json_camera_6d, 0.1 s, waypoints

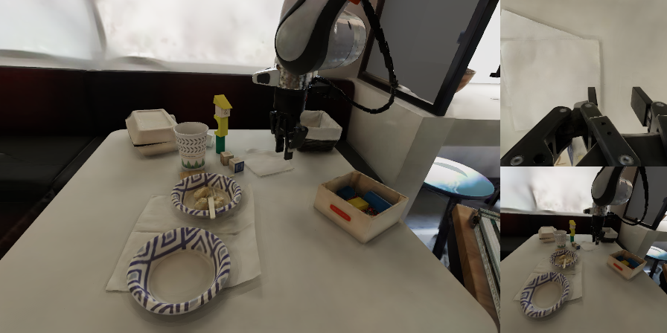R 88 -39 660, -4 86 51, 42 48 -77, 40. Camera 366, 6 -86 -51
{"arm": {"position": [0.088, -0.039, 0.660], "rotation": [0.906, -0.182, 0.381, 0.420, 0.479, -0.771], "gripper": 0.040}}

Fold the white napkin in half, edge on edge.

{"arm": {"position": [0.081, -0.031, 0.670], "rotation": [0.885, -0.197, 0.423, 0.463, 0.473, -0.749], "gripper": 0.040}}
